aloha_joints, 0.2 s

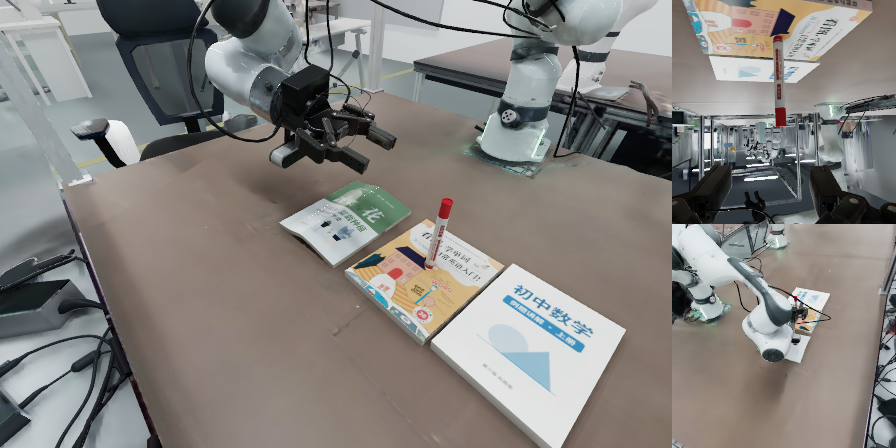R joints -28 47 5 -82 52 73 45, 579 8 204, -22 95 -23, -97 -22 2, 64. Camera 923 289 431, -51 -57 -64, -74 67 0
[-0.492, 0.816, 0.092, -1.428, 0.901, 1.281, 0.783, 1.00]

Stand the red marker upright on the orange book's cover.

[-0.485, 0.842, 0.089, -1.392, 0.873, 1.273, 0.781, 1.00]
